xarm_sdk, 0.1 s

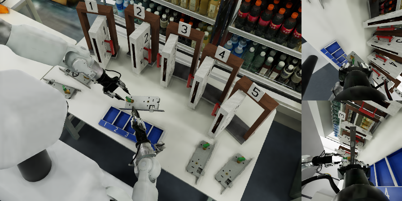R 447 14 117, 72 70 0, 29 -29 -91, 20. L 457 61 176, 23 -52 -82, 80 -39 46, 37. Camera -13 -343 1179, 44 25 -86, 50 -87 0
right.set_servo_cartesian([446.7, 14.1, 117.2, -89.7, -23.9, -45.9])
right.set_gripper_position(189)
left.set_servo_cartesian([457.4, 60.9, 175.8, 150.5, 19.1, 53.6])
left.set_gripper_position(354)

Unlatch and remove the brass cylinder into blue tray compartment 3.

right.set_servo_cartesian([446.7, 14.1, 117.2, -89.6, -23.9, -45.9])
right.set_gripper_position(0)
left.set_servo_cartesian([457.8, 56.1, 168.8, 150.6, 19.1, 53.3])
left.set_gripper_position(342)
